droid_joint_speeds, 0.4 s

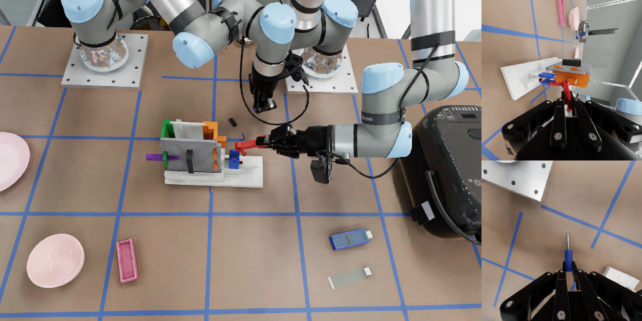R joints 140 -71 107 -124 -89 -62, 251 133 84, -3 -2 -100, 93 37 -3, 16. L joints -75 -102 -117 -97 36 48, 426 123 169, -21 -90 -39, -2 -40 92, 13. Camera 826 17 823, -47 7 -88, 2 100 7

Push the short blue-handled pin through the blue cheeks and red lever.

[-0.10, -0.18, 0.22, -0.21, -0.14, 1.77, 1.00, 0.00, 0.00, 0.00, 0.00, 0.00, 0.00, 1.00]
